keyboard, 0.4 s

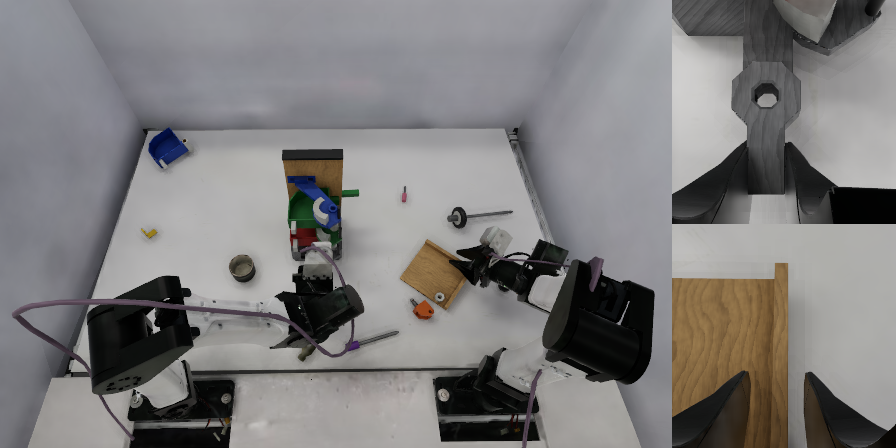R 293 800 406, -75 25 62, 60 -14 79, 27. L -36 799 340, -2 50 87, 100 0 3, 16. Camera 852, 1 85 53, 100 -1 0

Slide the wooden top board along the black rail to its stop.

R> x1 L> d1 f4 w3 k1 e1 j1 z17
